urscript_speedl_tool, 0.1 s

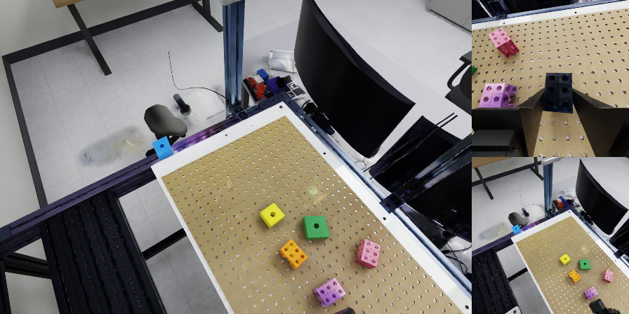R 293 701 -65, 51 78 35, 46 9 -88, 37. Camera 754, 0 86 51, 100 0 0

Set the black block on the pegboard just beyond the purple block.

speedl(in_tool([-0.013, 0.000, 0.014, 0.00, 0.00, 0.00]), a=5)
rq_move(255)
